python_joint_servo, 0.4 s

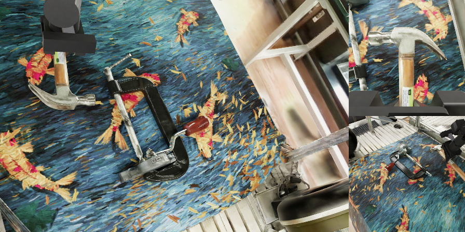R joints -26 116 95 -47 -5 -11, 394 -184 98, 36 -8 -93, -23 -97 -1, 27. Camera 804 -371 766, -23 50 -84, 39 83 38
arm.servo_j([-0.449, 2.029, 1.657, -0.828, -0.083, -0.197])
arm.gripper.move(0.027)

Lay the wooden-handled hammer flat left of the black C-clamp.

arm.servo_j([-0.451, 2.035, 1.667, -0.824, -0.086, -0.196])
arm.gripper.move(0.000)
